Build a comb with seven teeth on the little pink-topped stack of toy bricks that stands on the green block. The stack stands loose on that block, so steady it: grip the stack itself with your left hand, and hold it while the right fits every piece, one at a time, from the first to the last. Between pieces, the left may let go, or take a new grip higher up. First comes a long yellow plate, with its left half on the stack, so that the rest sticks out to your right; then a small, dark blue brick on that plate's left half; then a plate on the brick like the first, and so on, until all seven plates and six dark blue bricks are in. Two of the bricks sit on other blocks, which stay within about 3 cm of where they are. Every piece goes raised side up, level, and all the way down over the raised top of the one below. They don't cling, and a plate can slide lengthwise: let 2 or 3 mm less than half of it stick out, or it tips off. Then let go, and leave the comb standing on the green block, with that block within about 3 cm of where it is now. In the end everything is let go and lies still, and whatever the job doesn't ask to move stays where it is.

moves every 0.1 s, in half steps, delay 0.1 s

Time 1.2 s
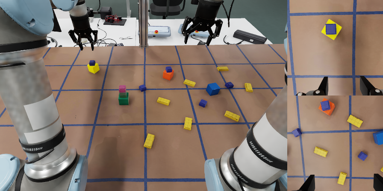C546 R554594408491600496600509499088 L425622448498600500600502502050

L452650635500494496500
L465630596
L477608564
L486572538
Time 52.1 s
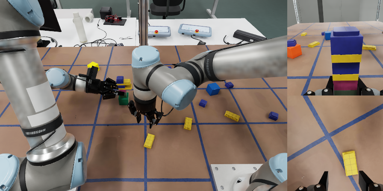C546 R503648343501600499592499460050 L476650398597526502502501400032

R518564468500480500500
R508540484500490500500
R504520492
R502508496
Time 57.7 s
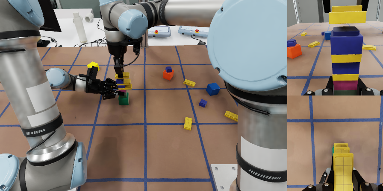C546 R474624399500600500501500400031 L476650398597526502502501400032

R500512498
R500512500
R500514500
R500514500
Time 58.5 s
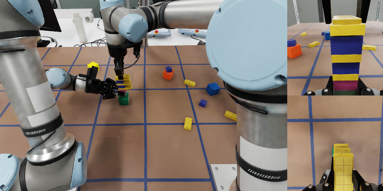C546 R474626399500600500501500400031 L476650398597526502502501400032

R500504498
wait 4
R500504498
R500506498
R500504498498500500519
R500504498498500500519
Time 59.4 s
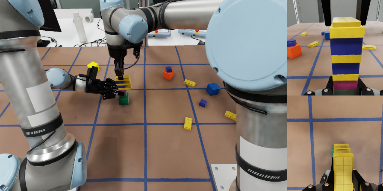C546 R474627399500600500501500400031 L476650398597526502502501400032

R500502498498500498519
R500498498498498498519
R500482500500498500512
R498466502
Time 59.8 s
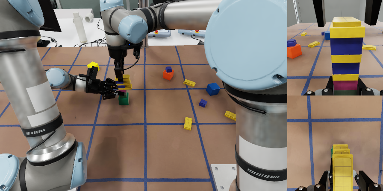C546 R474627398500600499501499400050 L476650398597526502502501400032

R514450514
R530434528
R571446559500498500500
R607464587500496500500
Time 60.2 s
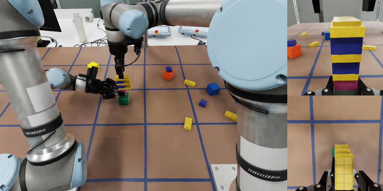C546 R476622400500600500502500400050 L476650398597526502502501400032

R635490610500492500500
R656510626500490500500
R666526634502486500500
R672536638502486500500
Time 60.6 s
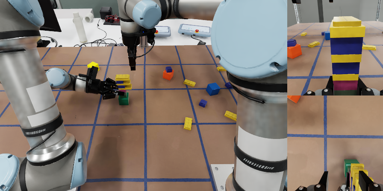C546 R492621414500600499505499400050 L476650398597526502502501400032

R674544640500484500500
R676550640500484500500
R674560638500484500500
R672566638500486502500
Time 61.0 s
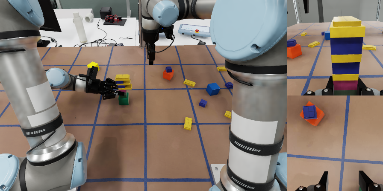C546 R516628433501600500512500401050 L476650398597526502502501400032

R654582624500488502500
R635594610500490500500
R599590581500492500500
R567582555
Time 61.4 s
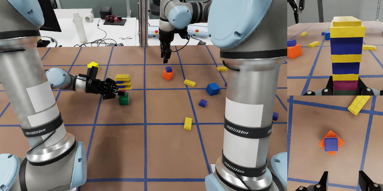C546 R532638446500600499516499401050 L476650398597526502502501400032

R540558533
R520536518
R510520508
R504510504
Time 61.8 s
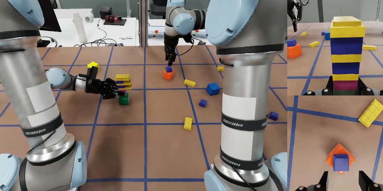C546 R536643449500600500517499402050 L476650398597526502502501400032

R502504502
hold
hold
hold
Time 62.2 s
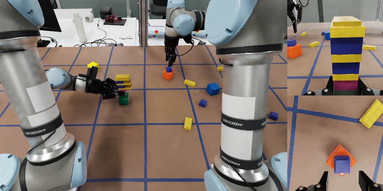C546 R536644449500600500518500402050 L476650398597526502502501400032

hold
R502514500
R502526500502502500500
R502548500
R504566500
R502566500
R502560500
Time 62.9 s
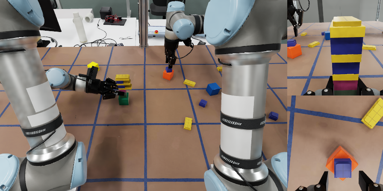C546 R536650449500600500517500401050 L476650398597526502502501400032

R502542500
R502526500
R500512500500500502460
R500504498500500502460
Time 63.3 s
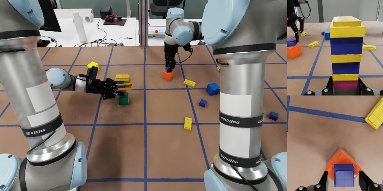C546 R537655449500600500517500401049 L476650398597526502502501400032

R500502498500500502460
hold
R500484500500500500467
R498466500500500500468
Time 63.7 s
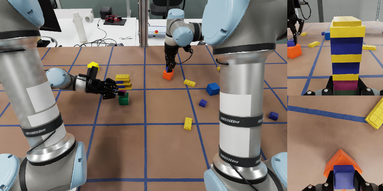C546 R537655449500600500517500401032 L476650398597526502502501400032

R486432490500502500468
R474396482500502500468
R435378453500504500490
R401370427500506500490
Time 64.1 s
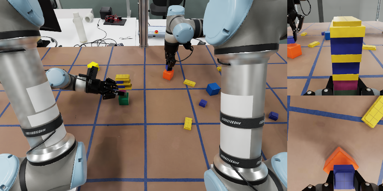C546 R535648447500600500516500401032 L476650398597526502502501400032

R369376402500510500490
R349384386500512500490
R334396374500514498490
R328404368500516498490
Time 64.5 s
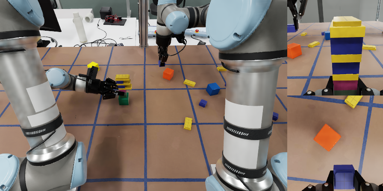C546 R519634436500600499512499401032 L476650398597526502502501400032

R324410364502516498490
R324412362502516500490
R322416362502514500490
R322418362502512500490
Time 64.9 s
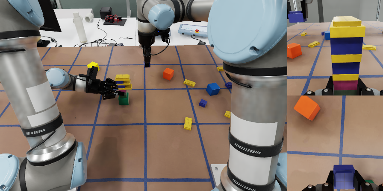C546 R496624418500600500505500400032 L476650398597526502502501400032

R330440368500510500490
R338460374500508500490
R375486400
R407508425
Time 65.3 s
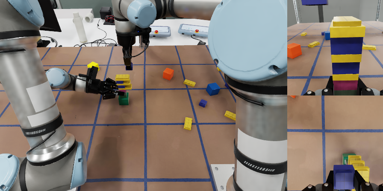C546 R478618405500600500501500400032 L476650398597526502502501400032

R441514453
R466510472
R482506486
R492502492
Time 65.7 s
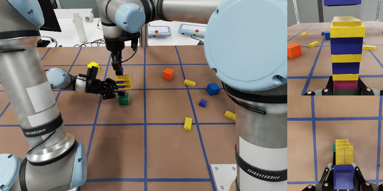C546 R471620399500600500501500400032 L476650398597526502502501400032

R496500496
hold
hold
hold
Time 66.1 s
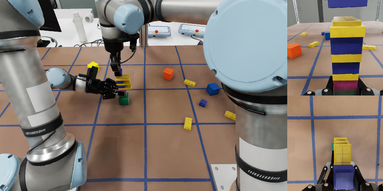C546 R471620399500600500501500400032 L476650398597526502502501400032

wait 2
R500504500
R500510500
R500514500
R500516500
R500516498
R500514498
R500514498
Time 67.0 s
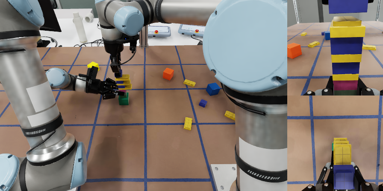C546 R471622399500600500501500400032 L476650398597526502502501400032

R500514500
R500516500
R500516500
R500514500
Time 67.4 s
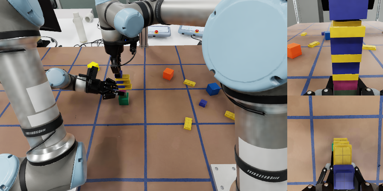C546 R471623399500600500501500400032 L476650398597526502502501400032

R500510500
R500508500
R500504500
hold
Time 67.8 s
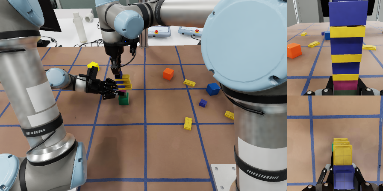C546 R471624399500600500501500400032 L476650398597526502502501400032

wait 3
R500502500
R500504500
R500504500500498500518
R500502500500498500518
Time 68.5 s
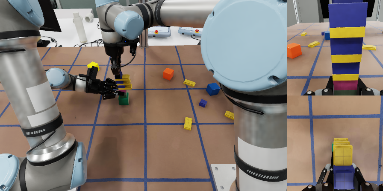C546 R471624399500600500501500400032 L476650398597526502502501400032

R500500500500498500518
R500498500500498500518
R500480500500500500511
R500464500
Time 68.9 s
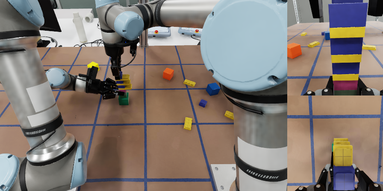C546 R471625398500600500501500400050 L476650398597526502502501400032

R512438494500498500500
R524416490
R570428469502484502500
R609448451502472502500
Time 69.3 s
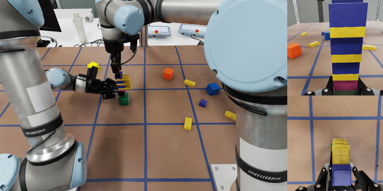C546 R474617397500600499504499400050 L476650398597526502502501400032

R649488430502454502500
R675522418500438500500
R691550410500422500500
R699566405500408500500
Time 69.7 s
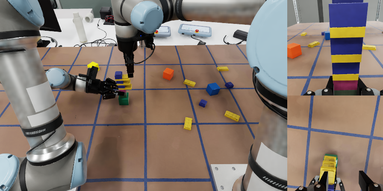C546 R491618389500600499522499403050 L476650398597526502502501400032

R701576403500400500500
R701580401502394502500
R701584403502392502500
R699588403502392502500
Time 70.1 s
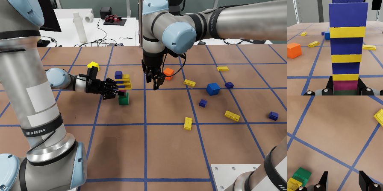C546 R515627378500600499560499420050 L476650398597526502502501400032

R695598405502398500500
R689608408500404500500
R665624418500418500500
R643634430500432500500
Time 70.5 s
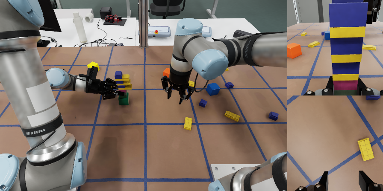C546 R539639367500600500588499452050 L476650398597526502502501400032

R601622449500452500500
R566604467502470500500
R538570480502482500500
R518542490502492500500
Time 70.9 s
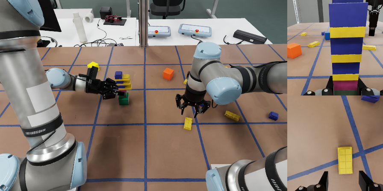C546 R550654361500600500595499469050 L476650398597526502502501400032

R508522496
R504510500
R502504500
hold
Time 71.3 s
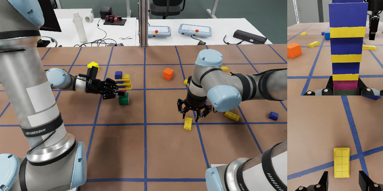C546 R551656361500600500596500471050 L476650398597526502502501400032

hold
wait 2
R500512502
R500526502498498500500
R500548502
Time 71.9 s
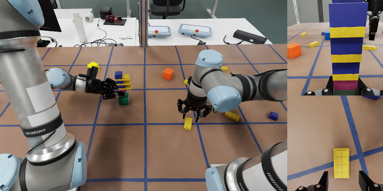C546 R551657361500600500596500471050 L476650398597526502502501400032

R500566500
R500566500
R500560500
R500542498
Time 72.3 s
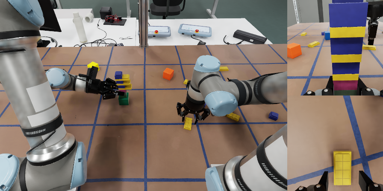C546 R552665361501600500596499472050 L476650398597526502502501400032

R500526498
R498514498500500502460
R498506498500500502460
R498504500500500502460
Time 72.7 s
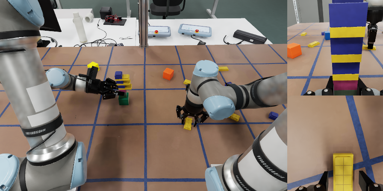C546 R552667361500600500596500472049 L476650398597526502502501400032

hold
R500486500500500500467
R500468498500500500469
R494426502500508500469
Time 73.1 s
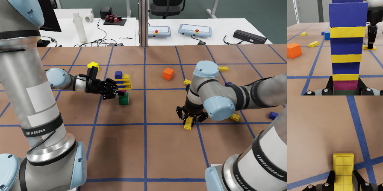C546 R551667360500600499596500472031 L476650398597526502502501400032

R486384508500514500469
R458350523500532500490
R430328535500548500490
R393330549500566500490
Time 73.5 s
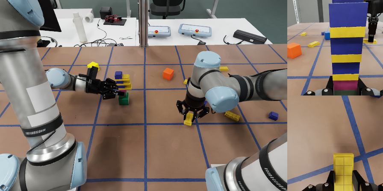C546 R549654362500600499593500464031 L476650398597526502502501400032

R365336562500580500490
R341354572500592500490
R325370580500602498490
R313386586500606498490
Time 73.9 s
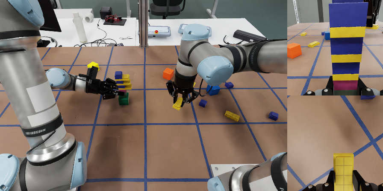C546 R530633372499600499572500431031 L476650398597526502502501400032

R307394588500610498490
R303402591500606498490
R301404591500604500490
R301408591500594500490
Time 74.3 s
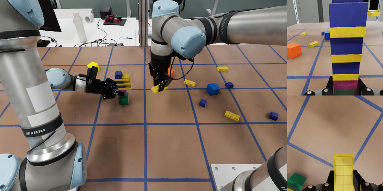C546 R510623382500600499540500408031 L476650398597526502502501400032

R301412591500584500490
R309436586500564498490
R319460582500546498490
R359488564500530498490
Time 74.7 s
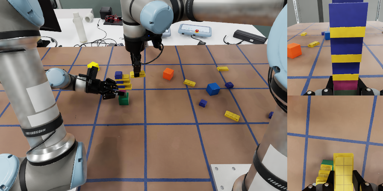C546 R486614393500600499508499400031 L476650398597526502502501400032

R395510547502516500490
R434514529502508500490
R462512514
R480506508
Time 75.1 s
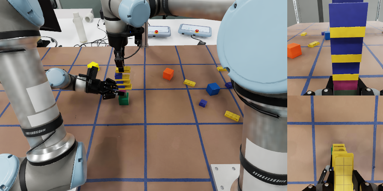C546 R474615398500600500501500400031 L476650398597526502502501400032

R490500502
R494498500
R498496500
R498496500
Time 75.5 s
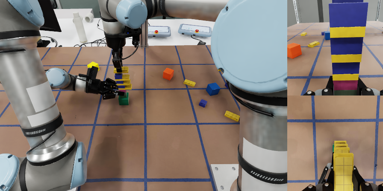C546 R473616399500600500501500400031 L476650398597526502502501400032

hold
hold
hold
hold
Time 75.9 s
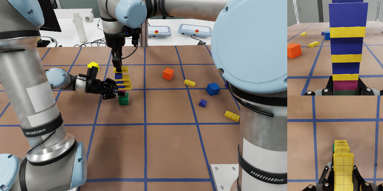C546 R473615399500600500501500400031 L476650398597526502502501400032

hold
R500506498
R500512498
R500516498
R500520498
R500518498
R500516498
R500514498
